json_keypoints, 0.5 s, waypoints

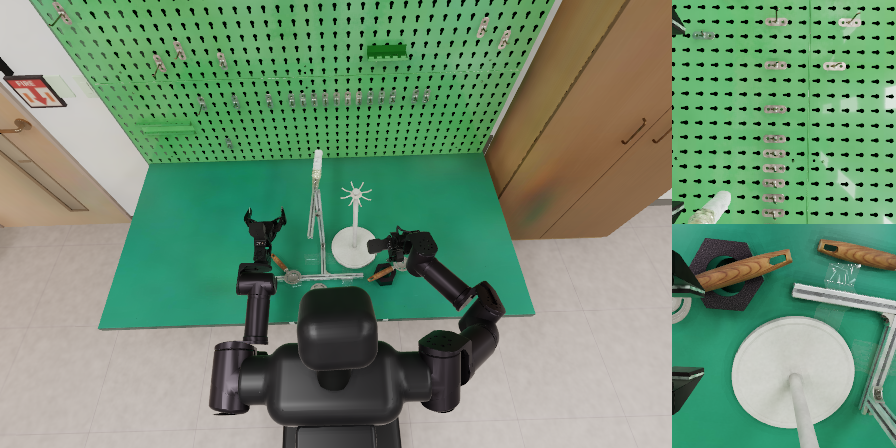R 523 -215 163, 24 21 -95, 95 14 27, 57. L 637 254 345, 100 3 9, 2 -100 2, 112. Camera -105 -17 1430, 52 1 -86, -2 -100 -2
{"right": {"points": [493.8, -240.8, 276.4, 486.0, -221.1, 152.1, 559.6, -209.9, 173.3]}, "left": {"points": [517.8, 251.0, 334.2, 638.9, 188.0, 345.8, 635.7, 320.1, 343.6]}}

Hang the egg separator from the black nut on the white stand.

{"right": {"points": [484.8, -203.5, 240.4, 464.1, -228.9, 120.8, 519.1, -199.8, 121.3]}}
